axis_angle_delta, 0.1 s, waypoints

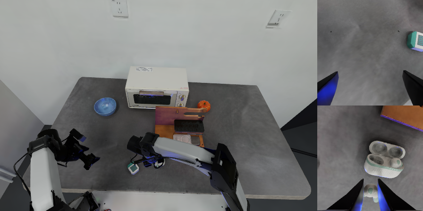R 200 48 64, 14 -11 -98, 30 -94 15, 15. L 199 325 136, 36 -40 -84, -57 -81 14, 77. Camera -70 46 812, 64 -1 -77, 2 -100 3

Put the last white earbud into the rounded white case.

right position: 0.9 -0.7 0.8; rotation: -0.06 -0.22 -0.97 15.5; gripper: 0.9
left position: 0.0 0.0 0.0; rotation: -0.75 -0.60 -0.29 0.5; gripper: 7.9
